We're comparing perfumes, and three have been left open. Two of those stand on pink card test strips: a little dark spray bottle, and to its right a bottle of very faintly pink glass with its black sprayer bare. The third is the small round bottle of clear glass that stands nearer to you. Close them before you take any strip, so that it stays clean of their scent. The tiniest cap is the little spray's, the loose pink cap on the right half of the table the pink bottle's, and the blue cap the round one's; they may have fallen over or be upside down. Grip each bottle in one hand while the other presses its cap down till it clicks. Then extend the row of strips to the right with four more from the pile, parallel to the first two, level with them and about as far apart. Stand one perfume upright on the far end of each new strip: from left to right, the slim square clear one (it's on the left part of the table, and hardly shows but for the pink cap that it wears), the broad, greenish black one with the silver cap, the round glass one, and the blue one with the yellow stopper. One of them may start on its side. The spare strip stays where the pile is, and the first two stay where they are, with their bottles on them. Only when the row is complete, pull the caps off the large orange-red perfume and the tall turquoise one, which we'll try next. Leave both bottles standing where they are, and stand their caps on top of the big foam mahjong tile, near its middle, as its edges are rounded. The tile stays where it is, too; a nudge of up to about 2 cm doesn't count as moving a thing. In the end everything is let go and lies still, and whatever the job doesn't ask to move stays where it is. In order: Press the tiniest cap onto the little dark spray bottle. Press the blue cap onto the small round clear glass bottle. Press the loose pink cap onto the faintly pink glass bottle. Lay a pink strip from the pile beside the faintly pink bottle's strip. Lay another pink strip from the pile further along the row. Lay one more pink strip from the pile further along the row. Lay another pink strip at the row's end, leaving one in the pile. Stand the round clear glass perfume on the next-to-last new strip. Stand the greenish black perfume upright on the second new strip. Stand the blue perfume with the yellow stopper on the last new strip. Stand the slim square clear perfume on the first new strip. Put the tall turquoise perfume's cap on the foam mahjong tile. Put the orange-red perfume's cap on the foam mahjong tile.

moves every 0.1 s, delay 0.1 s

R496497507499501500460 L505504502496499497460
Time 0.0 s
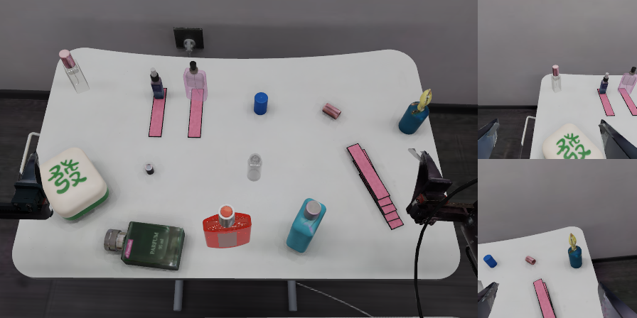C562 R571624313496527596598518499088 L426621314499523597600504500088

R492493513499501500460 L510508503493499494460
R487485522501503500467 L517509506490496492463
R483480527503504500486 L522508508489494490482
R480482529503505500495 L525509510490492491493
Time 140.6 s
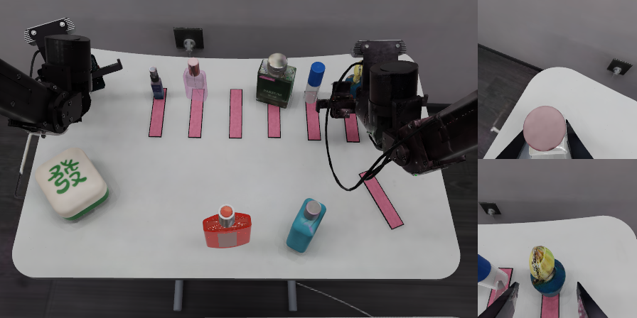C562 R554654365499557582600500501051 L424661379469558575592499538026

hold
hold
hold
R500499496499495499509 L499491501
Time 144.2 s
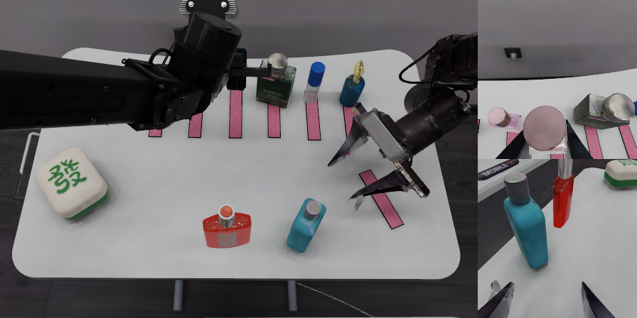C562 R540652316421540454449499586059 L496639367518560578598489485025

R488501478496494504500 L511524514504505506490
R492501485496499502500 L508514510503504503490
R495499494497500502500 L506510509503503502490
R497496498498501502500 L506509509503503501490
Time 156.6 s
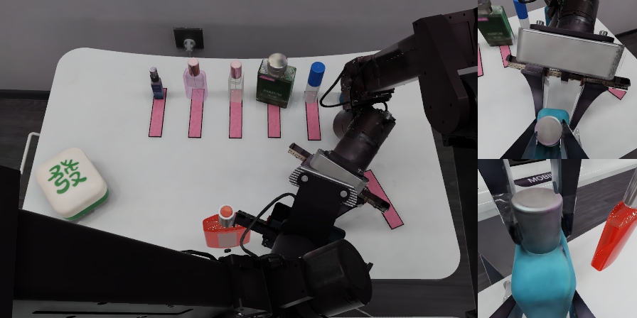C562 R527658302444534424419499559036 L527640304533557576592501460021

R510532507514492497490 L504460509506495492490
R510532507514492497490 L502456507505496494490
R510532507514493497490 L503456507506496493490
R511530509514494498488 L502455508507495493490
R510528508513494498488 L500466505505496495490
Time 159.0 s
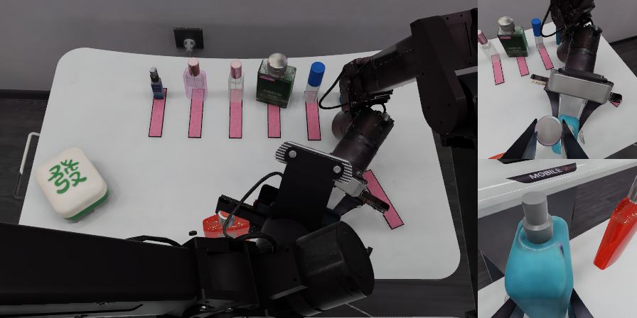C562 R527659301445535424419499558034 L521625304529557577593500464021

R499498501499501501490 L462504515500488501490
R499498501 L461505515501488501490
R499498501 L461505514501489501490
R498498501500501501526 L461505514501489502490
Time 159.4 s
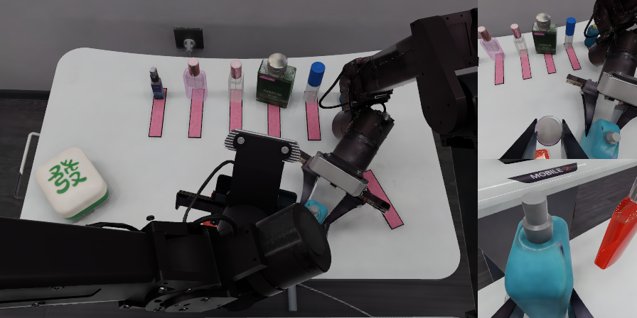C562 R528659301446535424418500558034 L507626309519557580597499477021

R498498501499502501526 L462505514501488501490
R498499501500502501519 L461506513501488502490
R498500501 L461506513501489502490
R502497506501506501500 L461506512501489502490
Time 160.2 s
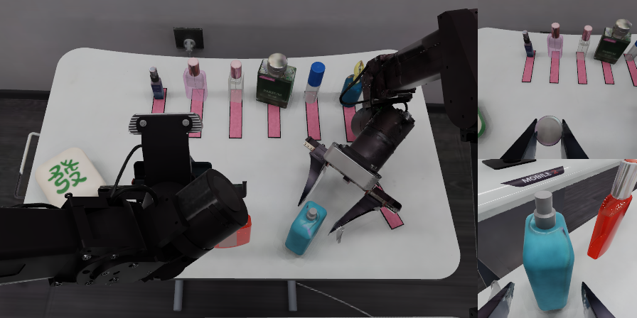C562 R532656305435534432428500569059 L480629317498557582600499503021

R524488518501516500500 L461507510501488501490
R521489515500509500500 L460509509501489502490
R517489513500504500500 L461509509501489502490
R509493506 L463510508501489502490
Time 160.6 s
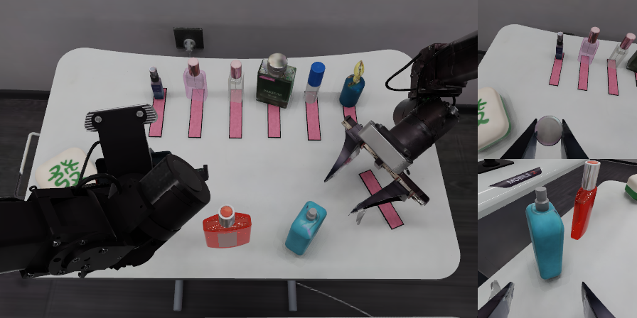C562 R540652312424535446442499581059 L466632321486557581599499517021

R504498500 L463511508501489501490
R501500498 L463513508501489501490
L464514508501489501490
L466515508500490502490
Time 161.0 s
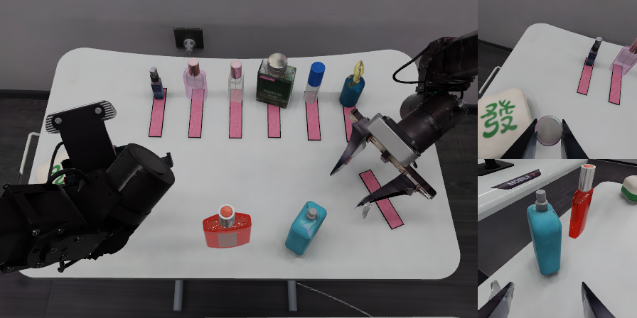C562 R542651313424535446442499581059 L454635323476557579596499529021

L467516508500491502490
L467518507500492501490
L467518507500492501490
L470517505500493501490
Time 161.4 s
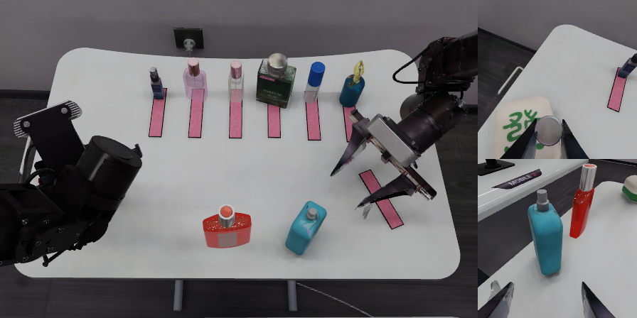C562 R542651313424535445442499581059 L441641326466556575591499542021

L474515503500494501490
L479512502499495501490
L488508501
L494510499
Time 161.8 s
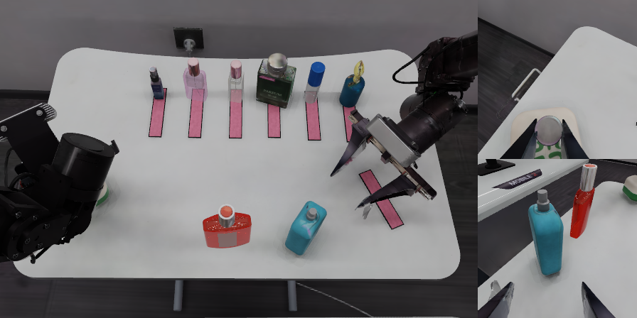C562 R542651313424535445441499581059 L431645328459556572586499550021

L496514498
L496515498
L497512499
L497509499
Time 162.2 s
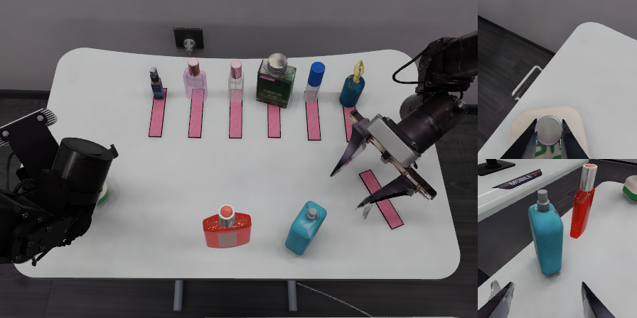C562 R542651313424535445441499581059 L430649328459556572586499550021

L497509499
L497511498
L498511498
L498508498
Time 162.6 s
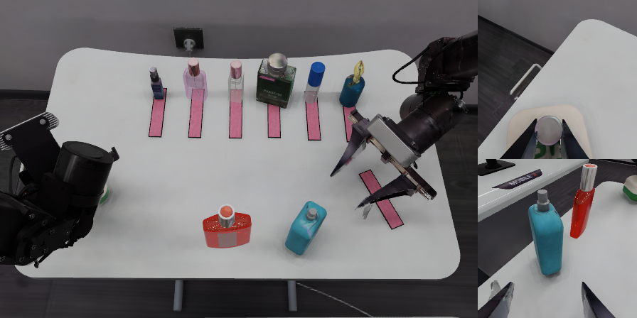C562 R542651313424535445441499581059 L430652328459556572586499550021

L498505498
L497504497
L497504497
L497504497
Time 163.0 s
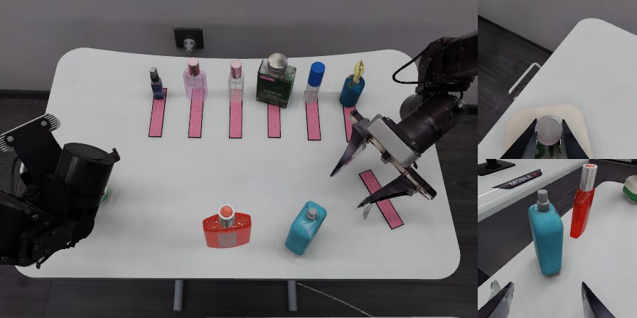C562 R542651313424535445441499581059 L430653328459556572586498550021

L498504497
L498503498
L499501499
hold
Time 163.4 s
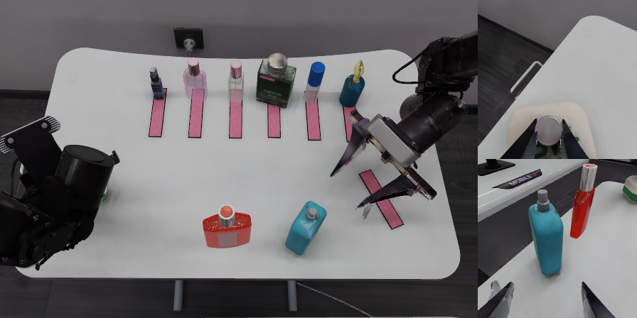C562 R542651313424535445441499581059 L429653327458556572586500550021

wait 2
R497493501502498496487 L499502499
R493485502503497492487 L499503499
R488475503506496487492 L500502500501499500515
R486470503508496485500 L500500501501499500515
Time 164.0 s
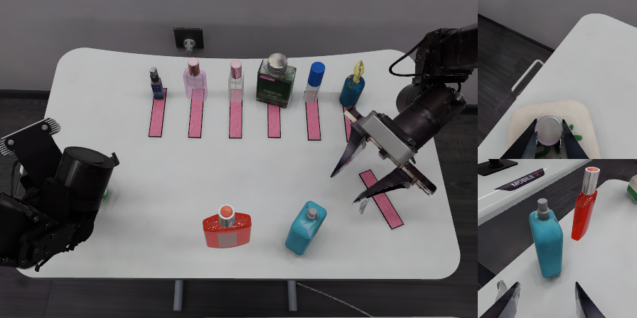C562 R540647313428541444438501579048 L429654327458556571586501550022

R484469502509497485500 L500499501501499500511
R484469501509499486500 L500498501
R481471500509500489500 L501490499
R479471499509500491500 L503483496
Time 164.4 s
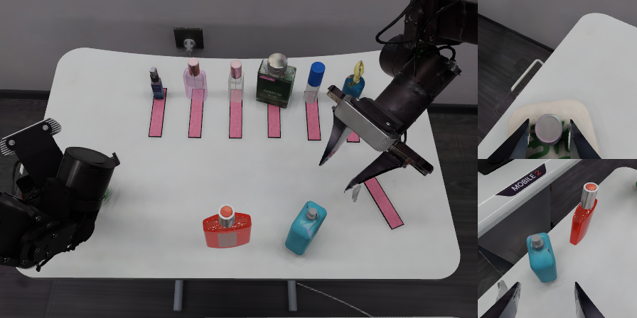C562 R535636312439557445434503575047 L429655327458556571586500550034

R473478498507498496500 L505477493499503499500
R469483498505496500500 L506476490496506499500
R464491497503495502500 L510483490494512497500
R461495497503495503500 L514491490491518496500
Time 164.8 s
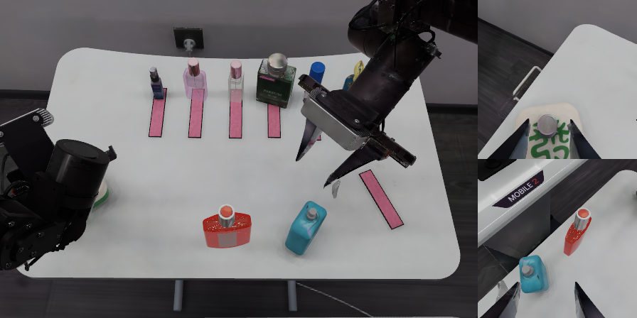C562 R524627309447566447430501571047 L432645325463557573588498547034

R460501496503496500500 L517495491492521495521
R461505496504498497500 L518495491493523495521
R462507496505500496500 L519495491495524496512
R464509497506501495500 L520494491497524497500
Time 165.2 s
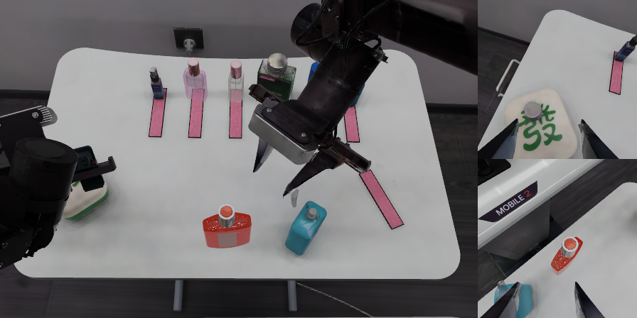C562 R510628305453569445425500566047 L437641322485564575597494525054

R473513498505501497500 L521495490498524497500
R482517498503502499500 L521495490499524497500
R491512501 L522496491500524498500
R495505504 L523497491500525498500
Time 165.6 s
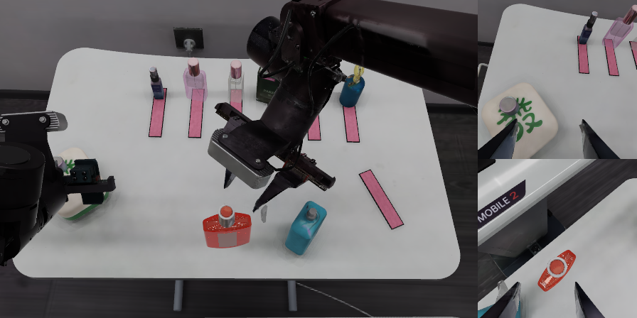C562 R502633302456573448424502565047 L444639319509565575599489497055

R496500504 L524498491500525498500
R496500504 L525498491501525498500
R496500504 L525499491501525498500
R497500504 L525498493502525498500
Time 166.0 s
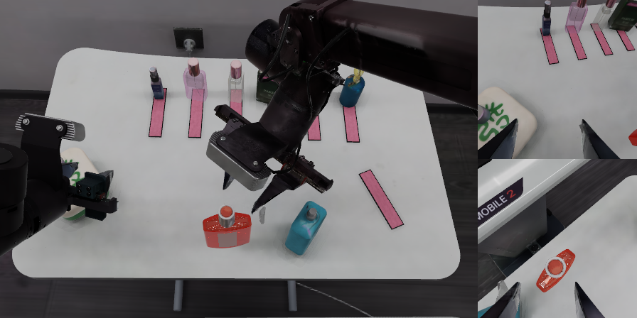C562 R502634303456573448425501566047 L451639317531565569594487470055

R497499503 L525499494502524497500
R498499501 L525498494502524496500
L525498495502525495500
L525499496503525494500
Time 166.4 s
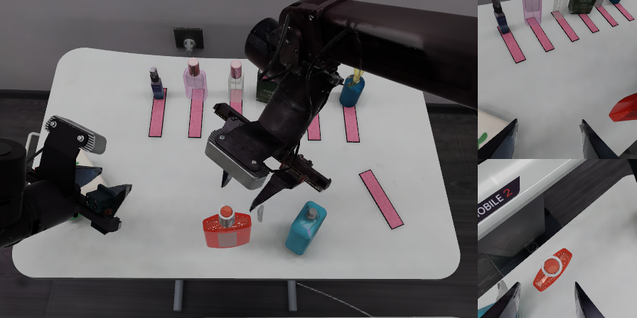C562 R501634303455574449425500566047 L459641314550565557582484446055

L525500495504525493500
L524499495504525493500
L522498495505525492500
L521499494506524492500
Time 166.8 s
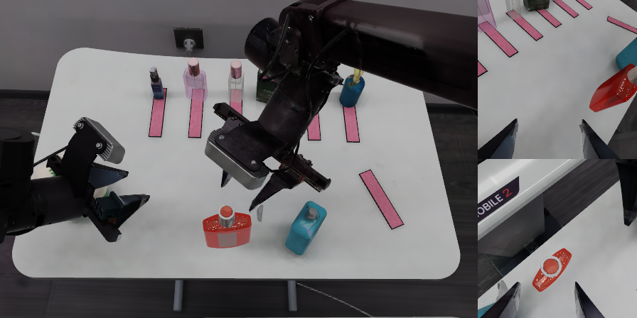C562 R501634303455574449425500566047 L466643312568561541563480425055

L520499492507524491500
L519499492507524490500
L517501491508524489500
L516502491509523489500
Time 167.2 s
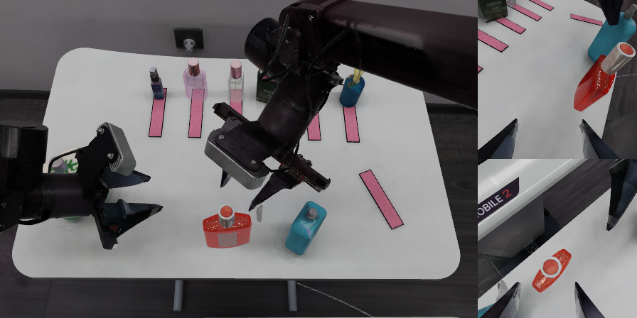C562 R501634303455573449425500566047 L472646310582553523539479410055

L516503490510522488500
L515504490510522488500
L514505489510521487500
L513506488510520485500
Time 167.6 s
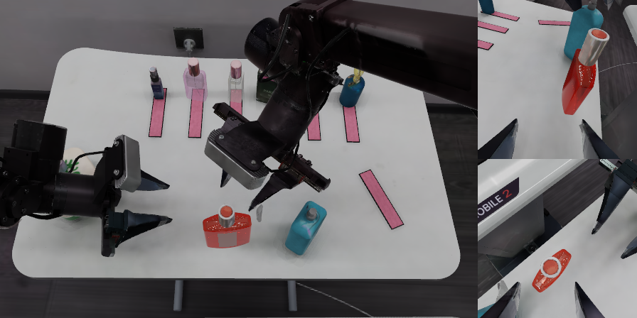C562 R501634303455573449425500566047 L477650308590542506514486402055

L512506487510518484500
L510503488509515485500
L509501490508512487500
L506497493504507491500
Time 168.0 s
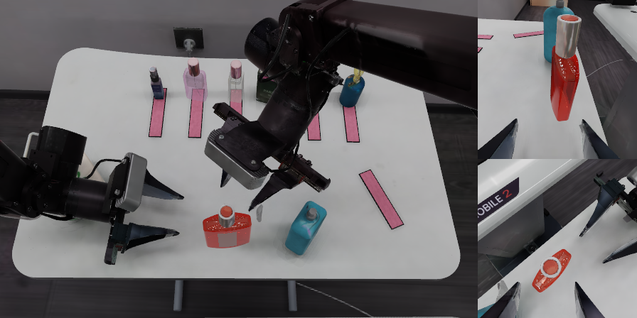C562 R501634303455573449425500566047 L480654305595530493494496400055

L506495494502504493500
L508495495501503494500
L509496494499503495500
L509496495499502496500
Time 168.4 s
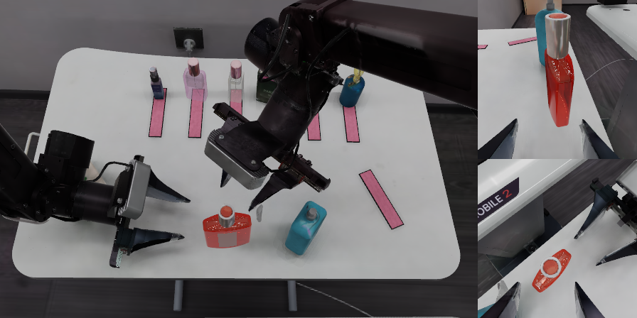C562 R501634303455573449425500566047 L483655304596527491490501400055

L508496495498502496500
L507497496499502496500
L504497496499502497500
L502496496499501498500
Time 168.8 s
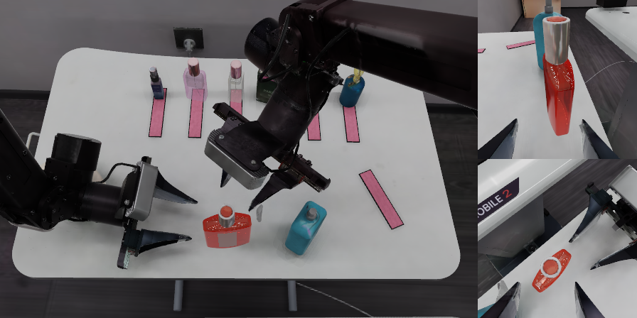C562 R501634303455573449425500566047 L485656303596525490489501401055

L500496496498501498500
L500496497
L501496497499502498500
L500496497
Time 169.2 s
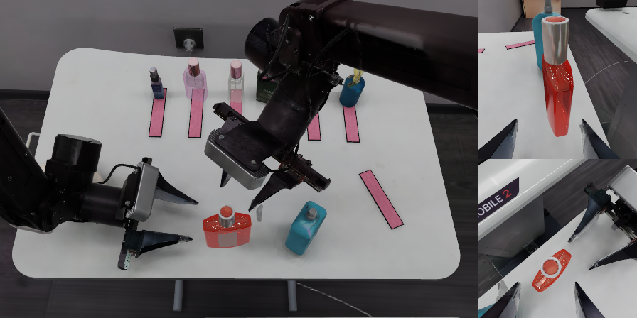C562 R501634303455573449425500566047 L485656303596525490490500401055

L500496497
L500496498
L500498499
hold
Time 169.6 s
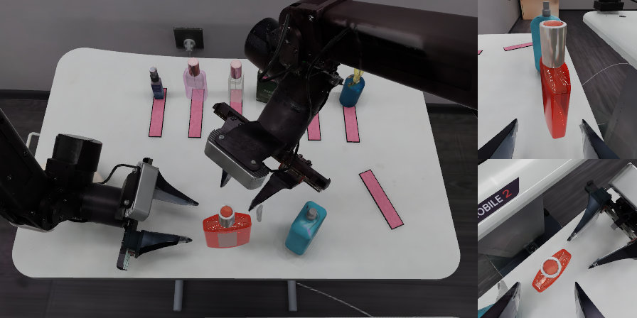C562 R501634303455573449425500566047 L485655303597523489488499401055

hold
hold
R497506498 L508502498500498499500
R494512496 L516504495500496499500
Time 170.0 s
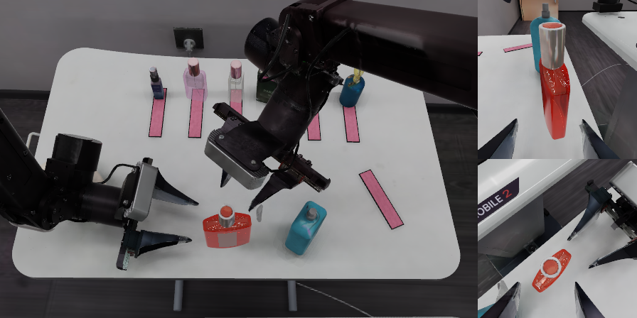C562 R501634303455573449425500566047 L486655302597523488488500401055

R492515495 L520504498500495500500
R493515496 L518503503501494500500
R495513497 L514503504500494500500
R497508498 L508502504500496500500
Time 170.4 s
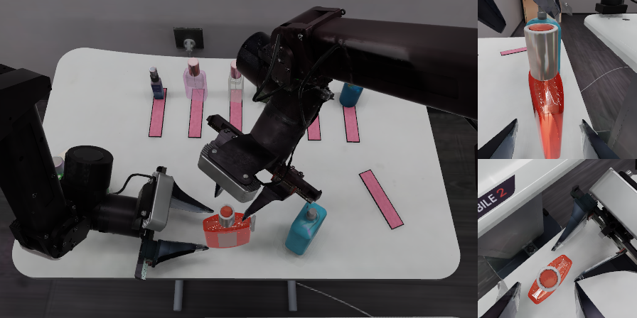C562 R499638301455574450425499566047 L492656300597521491491500400055

R497507498 L507502504500496501500
R497507498 L507503503500496501500
R497508498 L508504502500496501500
R498508498 L507503503501497500500
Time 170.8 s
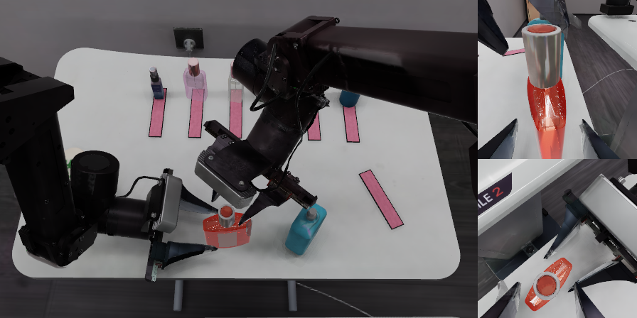C562 R498640300455574450425499566047 L495657300598521493493499400055

R498508497 L507503503501497500500
R497508497 L508503503500496501500
R497506498 L506502503500496501500
R499504500 L502501503
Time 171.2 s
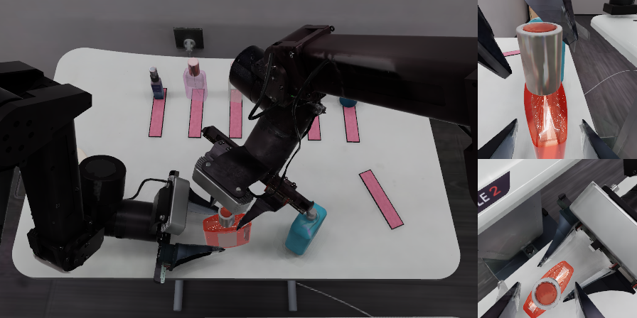C562 R497642299455574450425499566047 L497658300598521495495499400055

R500503500 L500501503
R500503500499500500463 L500501503501498501462
R500503500499500500463 L501501504501498501462
R500503500499500500476 L500502504500498501475
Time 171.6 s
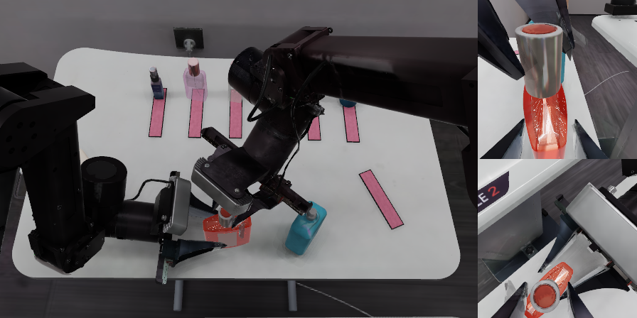C562 R497642299455573449425499566028 L497658300598521496496499400036

R500502501500499500489 L500501502500499500489
R500502501500499500489 L500501502500499500489
R500502500500500500489 L500501502501499500489
hold
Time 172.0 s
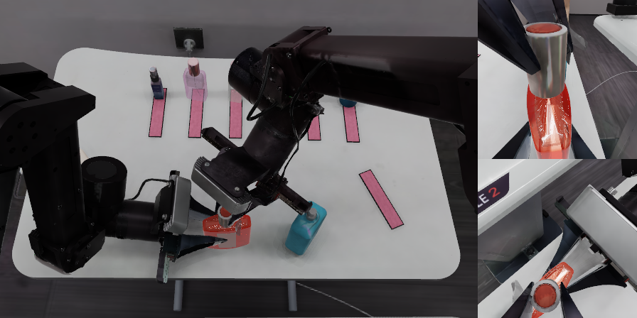C562 R497642299454573449425500566022 L497658300598521496496499400029

hold
hold
hold
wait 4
L500503501499499502490
